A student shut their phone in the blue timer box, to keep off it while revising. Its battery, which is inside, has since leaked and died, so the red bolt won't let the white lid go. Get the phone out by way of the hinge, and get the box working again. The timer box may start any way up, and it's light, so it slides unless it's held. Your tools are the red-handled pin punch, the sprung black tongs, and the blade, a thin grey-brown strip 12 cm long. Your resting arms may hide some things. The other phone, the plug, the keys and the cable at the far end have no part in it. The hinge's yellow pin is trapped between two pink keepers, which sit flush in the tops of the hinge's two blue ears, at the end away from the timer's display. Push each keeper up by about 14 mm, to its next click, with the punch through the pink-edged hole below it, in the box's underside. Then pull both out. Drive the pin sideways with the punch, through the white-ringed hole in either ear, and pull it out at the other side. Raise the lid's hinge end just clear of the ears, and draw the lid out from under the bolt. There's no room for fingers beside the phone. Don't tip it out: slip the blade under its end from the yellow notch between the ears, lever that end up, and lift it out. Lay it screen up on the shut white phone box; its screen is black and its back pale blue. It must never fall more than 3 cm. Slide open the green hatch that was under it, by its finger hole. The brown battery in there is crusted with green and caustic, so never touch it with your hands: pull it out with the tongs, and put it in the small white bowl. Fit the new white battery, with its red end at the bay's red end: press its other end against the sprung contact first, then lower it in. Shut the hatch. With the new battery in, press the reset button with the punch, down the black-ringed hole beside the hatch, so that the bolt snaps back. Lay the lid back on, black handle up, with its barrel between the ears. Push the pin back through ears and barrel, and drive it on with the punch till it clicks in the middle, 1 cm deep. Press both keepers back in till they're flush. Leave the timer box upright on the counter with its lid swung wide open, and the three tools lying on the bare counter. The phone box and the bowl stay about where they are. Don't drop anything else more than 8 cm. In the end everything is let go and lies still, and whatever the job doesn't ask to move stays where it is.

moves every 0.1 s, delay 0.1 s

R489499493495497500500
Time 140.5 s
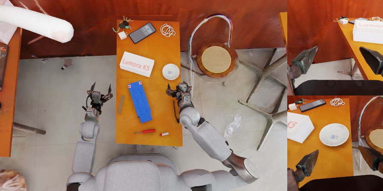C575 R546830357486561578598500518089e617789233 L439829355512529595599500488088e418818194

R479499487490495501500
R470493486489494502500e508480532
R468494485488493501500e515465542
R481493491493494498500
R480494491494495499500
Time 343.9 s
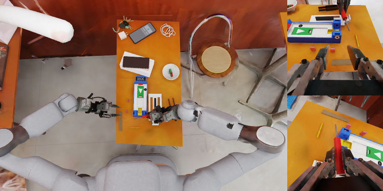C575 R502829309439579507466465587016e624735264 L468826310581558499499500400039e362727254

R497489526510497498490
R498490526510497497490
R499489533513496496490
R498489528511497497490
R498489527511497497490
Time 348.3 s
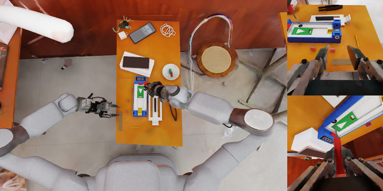C575 R500822348447574542439500421016e612723279 L468826310581558499499500400039e362727254

R502506502
R502504501
R502502501
R502501501
R502500502
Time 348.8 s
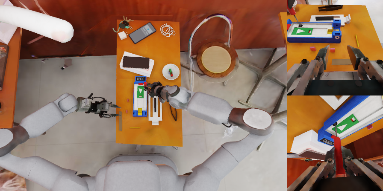C575 R500824348447574542439501421016e611724280 L468826310581558499499500400039e362727254

R502500502
R502500501
R502500501
R502500501
R502501501
R502501501
R502501501
R502502501
R502502501
R501502501
hold
R501502501
hold
R501502501
hold
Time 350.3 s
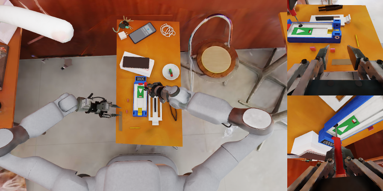C575 R500824348447574542438501421016e611724280 L468826310581558499499500400039e362727254

R501502501
R500502500
R500503500
R500502500
hold
hold
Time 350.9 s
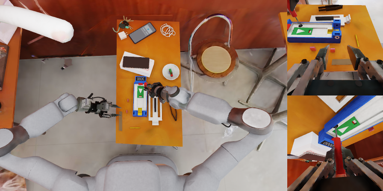C575 R500825348447574542438501421016e611724280 L468826310581558499499500400039e362727254

hold
R501503501
R500505501
R500506500
R500505500
R501504500
R501502500
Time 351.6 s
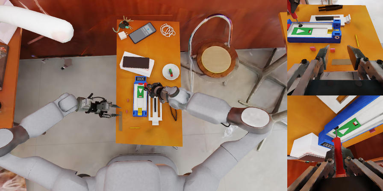C575 R500827349447574542439501421016e610725281 L468826310581558499499500400039e362727254

hold
hold
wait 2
R501497500
R501492500
R500488500
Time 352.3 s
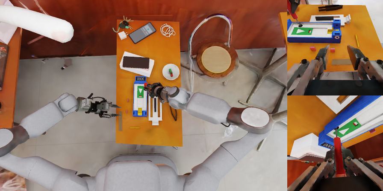C575 R501827349448574542438501421016e611724280 L468826310581558499499500400039e362727254

R499486500
R498476500
R498468500
R496475501489517511490
R496488500477534521490
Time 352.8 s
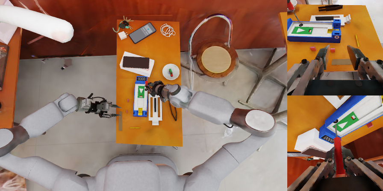C575 R501818349448575542430491429016e613723278 L468826310581558499499500400039e362727254

R497496499474539523490
R497497500474539523490
R496496500474539524490
R498496500474539523490e507521494
R498496500474539523490e506522494
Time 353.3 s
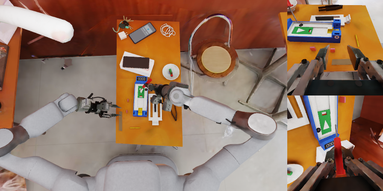C575 R501818349449575542421440511016e616730276 L468826310581558499499500400039e362727254

R496496500474539524490
R499501485480523515490
R500505471486508507490
R501507465487504505490
R501507465487503505490
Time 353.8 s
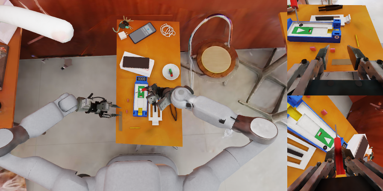C575 R501820341447577535448438559016e619736272 L468826310581558499499500400039e362727254

R501505474490503504490
R501504474490503504490
R501506468488504505490
R501505473490503504490
R501506472490503504490
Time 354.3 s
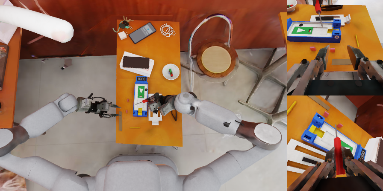C575 R503825325443580520457450576016e623738266 L468826310581558499499500400039e362727254

R501507468488504505490
R501507472490503504490
R501508472489502504490
R501508467487503505490
R503508473490503503490e506508486
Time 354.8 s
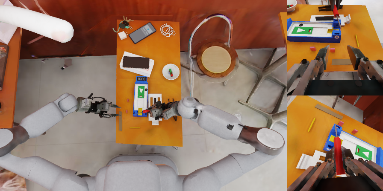C575 R504828311438578508464463586016e625740261 L468826310581558499499500400039e362727254

R502508471490503504490e506509485
R500507468488504505490
R501507473489504504490
R501509473489503504490
R502511469488503504490
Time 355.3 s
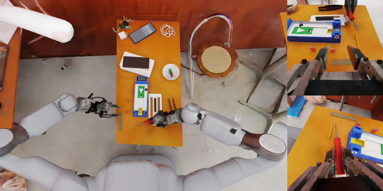C575 R505833296433574495472481594016e628743255 L468826310581558499499500400039e362727254

R503511473489503503490
R502512479491503503490
R501512484492503503490
R502512487493503502490
R501508492495502502490
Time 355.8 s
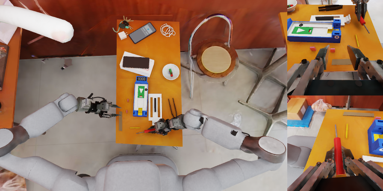C575 R506840284429569486477496597016e629745253 L468826310581558499499500400039e362727254

R501507496497501501490
R500508499
R499507499
R499506499500501501490
R499506500
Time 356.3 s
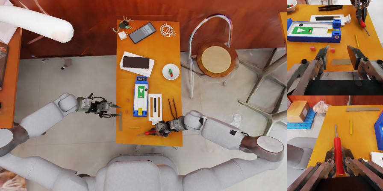C575 R506843283428568485478499598016e629746253 L468826310581558499499500400039e362727254

R500506500499500501490
R499504501
R500503501
R499501500500500500517
R499500501500501500517
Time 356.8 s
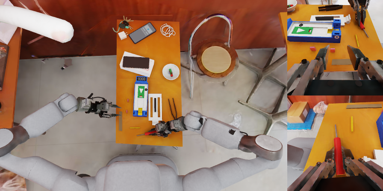C575 R506846283428567484478500598017e628747254 L468826310581558499499500400039e362727254

R499499501500501500514
R499499501500500500505
hold
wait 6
R500491502501504499500
R500482502502507499500
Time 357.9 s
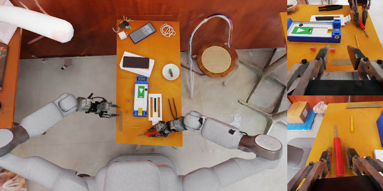C575 R507845283428568486481500598031e629746252 L468826310581558499499500400039e362727254

R500481502503512499500
R500487503503516498500
R500490501502517499500
R500491501501517499500
R502493502500517499500
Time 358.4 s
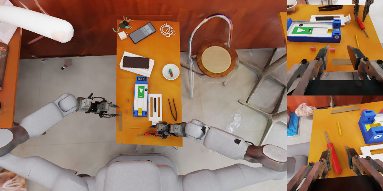C575 R507839288430571510510495599031e632743243 L468826310581558499499500400039e362727254

R501493502500517499500
R503495503498518500500
R502494504497517501500
R504496507496517501495
R503496508496517501495
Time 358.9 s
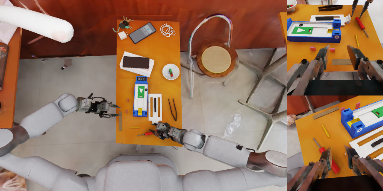C575 R509836292437572530542499591030e633742239 L468826310581558499499500400039e362727254

R503497510495517502495
R501497510495516503500
R502497513495516503500
R502497512494516503500
R502497513495516502500
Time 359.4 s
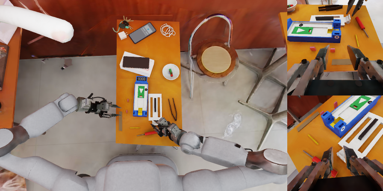C575 R512836299446573541567508574025e633744241 L468826310581558499499500400039e362727254

R502497512496516501500
R501497511496516500500
R500498510497516500500e492518518
R499497510498516499500e489522522
R499499508497517498500
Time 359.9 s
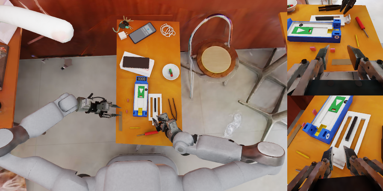C575 R516836306464578551589512545025e628751252 L468826310581558499499500400039e362727254

R497498508499516497500
R497498508499516497500
R497499506499516496500
R498499508500515496500
R495500504500508498500
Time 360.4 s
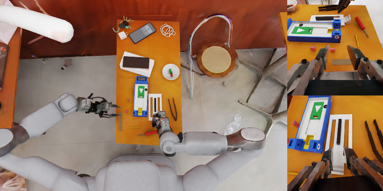C575 R517835311487581558599505515025e617762267 L468826310581558499499500400039e362727254

R497502504500506498500
R502503505500507497500
R500503506500507497500
R500503506500508498500
R500500506501503498500
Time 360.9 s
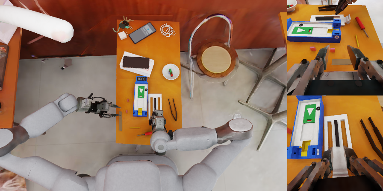C575 R516837312497582558600502501025e608764278 L468826310581558499499500400039e362727254

R503498506502499497500
R502501501
hold
hold
hold
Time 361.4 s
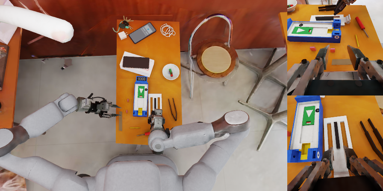C575 R517837314499581559600500502025e604758284 L468826310581558499499500400039e362727254

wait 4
R500506504
R500511507
R500509505
R500508503e496490507
R499508504e495488509
R501507506
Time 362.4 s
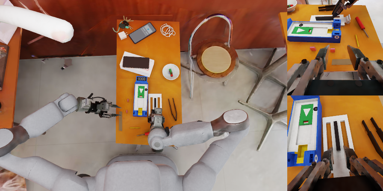C575 R517840316499581559600500502025e603757285 L468826310581558499499500400039e362727254

R501507505
R500507504
R500507504e495491507
R500505502e494488508
R500502503
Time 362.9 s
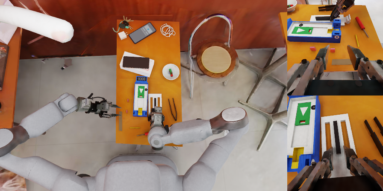C575 R517844319499581559600500502025e602754288 L468826310581558499499500400039e362727254

R500502502
R500502500499500500474
R500501499499500500474e498494503
R499500500500500501484e498494503
R499500501500500500491
